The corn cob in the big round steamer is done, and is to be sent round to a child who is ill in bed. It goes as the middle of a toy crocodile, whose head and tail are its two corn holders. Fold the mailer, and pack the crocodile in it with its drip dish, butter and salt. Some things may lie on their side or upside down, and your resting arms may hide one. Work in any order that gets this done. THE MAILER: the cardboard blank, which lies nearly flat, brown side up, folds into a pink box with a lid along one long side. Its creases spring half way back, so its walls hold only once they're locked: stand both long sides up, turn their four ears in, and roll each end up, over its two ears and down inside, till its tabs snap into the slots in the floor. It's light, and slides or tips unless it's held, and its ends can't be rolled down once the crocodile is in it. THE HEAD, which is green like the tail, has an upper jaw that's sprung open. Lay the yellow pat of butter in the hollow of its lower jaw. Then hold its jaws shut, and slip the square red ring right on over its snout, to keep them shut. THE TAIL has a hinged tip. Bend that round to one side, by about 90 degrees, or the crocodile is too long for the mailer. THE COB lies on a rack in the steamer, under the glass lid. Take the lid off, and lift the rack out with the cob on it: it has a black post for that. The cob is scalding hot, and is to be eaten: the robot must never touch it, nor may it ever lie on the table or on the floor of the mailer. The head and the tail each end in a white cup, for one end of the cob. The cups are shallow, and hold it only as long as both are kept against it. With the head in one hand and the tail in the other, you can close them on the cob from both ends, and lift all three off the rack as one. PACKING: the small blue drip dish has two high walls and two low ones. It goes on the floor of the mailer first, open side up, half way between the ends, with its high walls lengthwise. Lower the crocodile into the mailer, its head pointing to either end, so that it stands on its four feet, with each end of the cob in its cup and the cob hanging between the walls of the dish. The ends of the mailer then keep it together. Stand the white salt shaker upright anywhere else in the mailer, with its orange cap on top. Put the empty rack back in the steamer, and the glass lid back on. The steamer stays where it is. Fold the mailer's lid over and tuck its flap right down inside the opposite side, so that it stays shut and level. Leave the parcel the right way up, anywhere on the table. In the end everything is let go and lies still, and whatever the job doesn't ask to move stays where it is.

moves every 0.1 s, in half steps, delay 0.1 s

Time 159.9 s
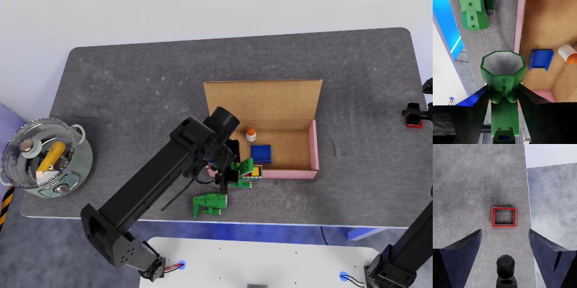C566 R630724360503595532598503481066 L491699316534594494508503600038

hold
hold
R500516508
R501532516
R499528514
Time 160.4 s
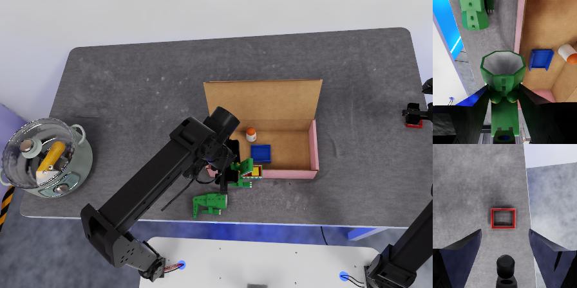C566 R630726361503595532598503480066 L491699316534594494508503600038

R497522514
R499520514
R499524512
R498516508
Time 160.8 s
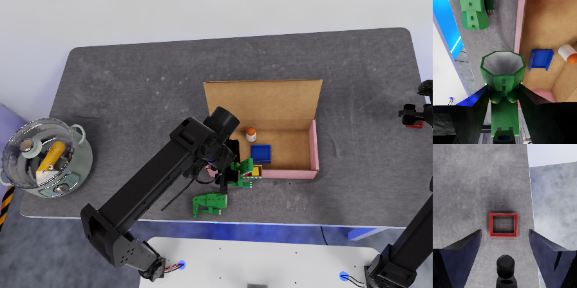C566 R631732363503595532598503480066 L491699316534594494508503600038

R498512508
R498512506
R498514508
R496514508
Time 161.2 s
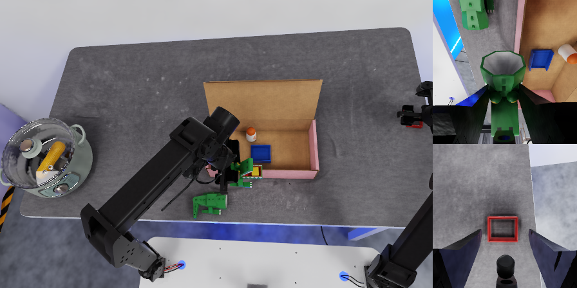C566 R631734364503595532598503480066 L491699316534594494508503600038

R496516508
R496510506
R498506504
hold
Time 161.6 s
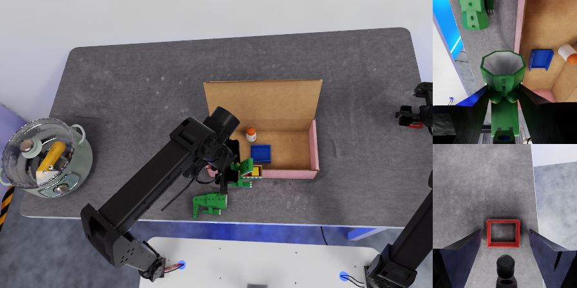C566 R631736365503595532598503480066 L491699316534594494508503600038

hold
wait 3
R498500500500500500460
R500500500500500500460
R500500500500500500460
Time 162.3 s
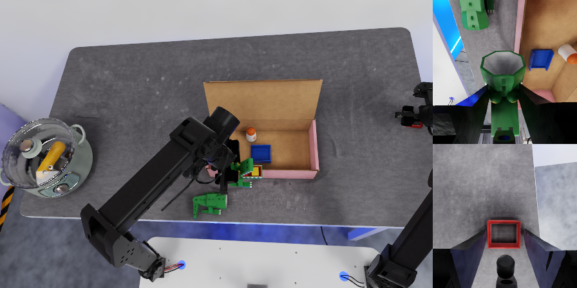C566 R631737365503595532598503480048 L491699316534594494508503600038

R500500500500500500460
R500500500500500500460
R500498500500500500460
hold
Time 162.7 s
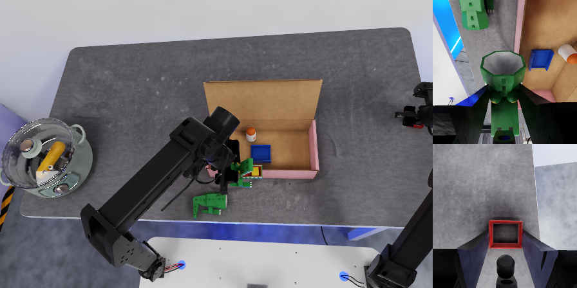C566 R631736365503595532598503480043 L491699316534594494508503600038

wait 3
R492470494498506504490 L531508488504496498490
R485438489498510506490 L563516477506494494490
R448428463499528516490 L596524465505488488490
R415432440499546526490 L610530464505482484490
R394446425494554534490 L618532466505476480490
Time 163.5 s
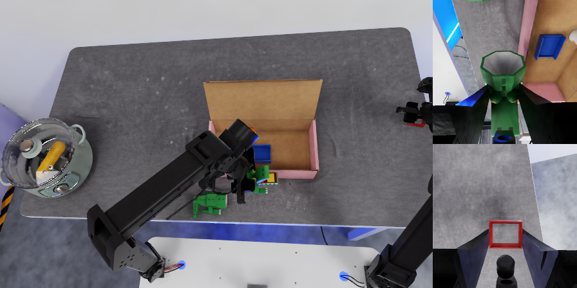C566 R625727360501595531595509469043 L504702311538592499505499600038

R390450426494556534490 L619530468503474478490
R392448423492556532490 L609526472499474478490
R390448424490554531490 L597522475497476478490
R392448421486552531490 L579518480495480480490
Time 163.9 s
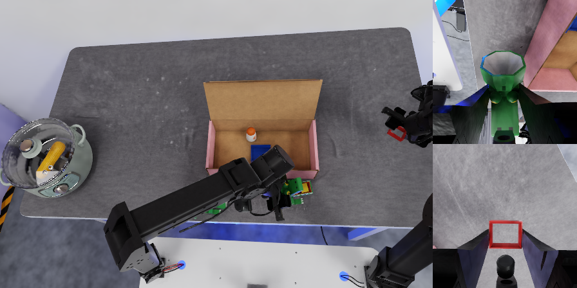C566 R605717346492596528576524439043 L525707303549587506492498600038

R392448419483550529490 L569516482495482482490
R392450417481548525490 L540510492497488488490
R392450415479544523490 L516504499500494494490
R394450415475540521490 L504502504
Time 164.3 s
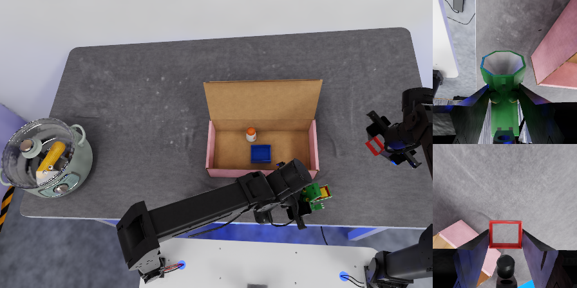C566 R581706329482596521547527416043 L535710300556583508483501599038

R395450413473538519490 L502502504
R399452415471534516490 L502502504
R402450417471530512490 L502502502
R414456424472524507490 L502502502
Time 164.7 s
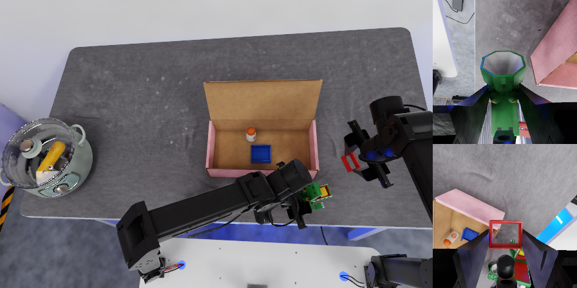C566 R563698316476596511530518406043 L535710300556583509483501599038

R424460430474520503490 L502502502
R441468441478516501490 L502502502
R451474448482514499490 L504502502
R476486469488510499490 L502500502
